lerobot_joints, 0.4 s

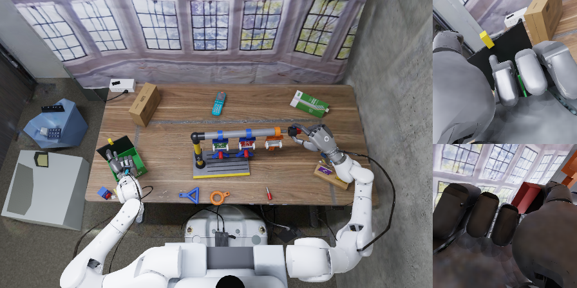R joints -52 -48 8 -73 -63 64 -49, 519 -278 330, 58 74 -34, -50 -1 -86, 39, tips -55 -136 240, -54 -188 240, -21 -141 139, -5 -146 136, 10 -155 126. L joints 93 65 -14 -137 -138 -59 50, 468 515 249, 90 39 20, 27 -13 -95, 49, tips -50 135 230, -51 195 230, -19 148 133, 3 148 132, 18 157 122. Camera -38 34 1387, 43 1 -90, -1 -100 -2
{"right_j1.pos": -52.4, "right_j2.pos": -48.2, "right_j3.pos": 7.9, "right_j4.pos": -72.7, "right_j5.pos": -62.8, "right_j6.pos": 63.9, "right_j7.pos": -49.0, "right_grip.pos": 41, "right_thumb_x.pos": -55.1, "right_thumb_y.pos": -135.9, "right_thumb_z.pos": 239.6, "right_index_x.pos": -53.8, "right_index_y.pos": -187.9, "right_index_z.pos": 239.6, "right_middle_x.pos": -21.2, "right_middle_y.pos": -141.2, "right_middle_z.pos": 138.6, "right_ring_x.pos": -5.5, "right_ring_y.pos": -146.1, "right_ring_z.pos": 136.0, "right_little_x.pos": 9.7, "right_little_y.pos": -155.4, "right_little_z.pos": 126.1, "left_j1.pos": 92.7, "left_j2.pos": 64.9, "left_j3.pos": -14.1, "left_j4.pos": -136.7, "left_j5.pos": -138.2, "left_j6.pos": -58.9, "left_j7.pos": 49.9, "left_grip.pos": 50, "left_thumb_x.pos": -49.9, "left_thumb_y.pos": 134.6, "left_thumb_z.pos": 229.7, "left_index_x.pos": -51.0, "left_index_y.pos": 195.0, "left_index_z.pos": 229.7, "left_middle_x.pos": -19.0, "left_middle_y.pos": 147.8, "left_middle_z.pos": 133.2, "left_ring_x.pos": 2.6, "left_ring_y.pos": 148.2, "left_ring_z.pos": 132.1, "left_little_x.pos": 18.4, "left_little_y.pos": 156.7, "left_little_z.pos": 121.6}

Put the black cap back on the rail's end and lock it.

{"right_j1.pos": -53.3, "right_j2.pos": -47.6, "right_j3.pos": 8.4, "right_j4.pos": -74.3, "right_j5.pos": -61.0, "right_j6.pos": 62.8, "right_j7.pos": -46.8, "right_grip.pos": 0, "right_thumb_x.pos": -55.1, "right_thumb_y.pos": -135.9, "right_thumb_z.pos": 239.6, "right_index_x.pos": -53.7, "right_index_y.pos": -187.8, "right_index_z.pos": 239.6, "right_middle_x.pos": -21.2, "right_middle_y.pos": -141.2, "right_middle_z.pos": 138.6, "right_ring_x.pos": -5.5, "right_ring_y.pos": -146.1, "right_ring_z.pos": 136.0, "right_little_x.pos": 9.7, "right_little_y.pos": -155.4, "right_little_z.pos": 126.1, "left_j1.pos": 92.7, "left_j2.pos": 64.9, "left_j3.pos": -14.1, "left_j4.pos": -136.7, "left_j5.pos": -138.2, "left_j6.pos": -58.9, "left_j7.pos": 49.9, "left_grip.pos": 49, "left_thumb_x.pos": -50.0, "left_thumb_y.pos": 134.6, "left_thumb_z.pos": 229.7, "left_index_x.pos": -51.2, "left_index_y.pos": 195.7, "left_index_z.pos": 229.8, "left_middle_x.pos": -19.0, "left_middle_y.pos": 147.8, "left_middle_z.pos": 133.2, "left_ring_x.pos": 2.6, "left_ring_y.pos": 148.2, "left_ring_z.pos": 132.1, "left_little_x.pos": 18.4, "left_little_y.pos": 156.7, "left_little_z.pos": 121.6}
